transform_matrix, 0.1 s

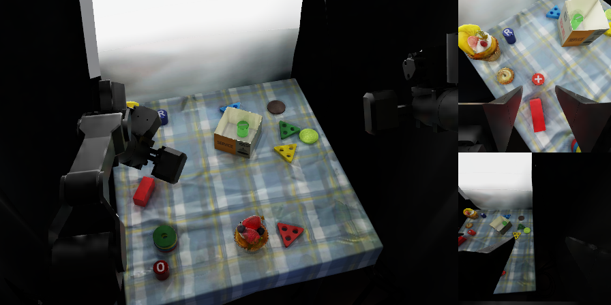R 355 -254 283, 77 0 -64, 0 -100 1, 86. L 485 167 69, 40 -33 -86, -61 -79 2, 54. Camera -97 132 814, 60 -13 -79, -21 -98 1
right matrix: 0.640 0.002 0.768 0.355 0.006 -1.000 -0.003 -0.254 0.768 0.006 -0.640 0.283; gripper: 0.086
left matrix: 0.687 -0.609 0.395 0.485 -0.513 -0.793 -0.330 0.167 0.514 0.024 -0.857 0.069; gripper: 0.054

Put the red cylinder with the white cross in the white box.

left matrix: 0.689 -0.608 0.395 0.494 -0.515 -0.794 -0.324 0.158 0.511 0.020 -0.860 0.060
